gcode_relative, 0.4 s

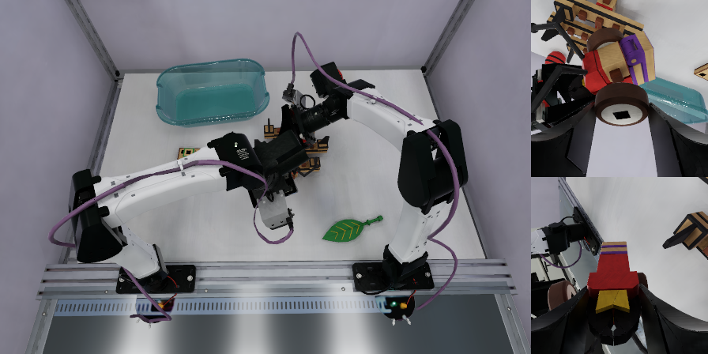R 290 -19 176, -12 84 -53, 32 -48 -82, 44. L 221 12 213, 40 -20 -89, -22 92 -31, 52. Camera -165 17 872, 48 0 -88, -1 -100 -1

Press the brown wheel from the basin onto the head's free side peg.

T1 G91 G1 X0.0 Y0.0 Z0.0 A0.0 B0.0 C0.0 S29.7
T2 G91 G1 X1.0 Y-0.5 Z-3.5 A0.0 B0.0 C0.0 S38.2
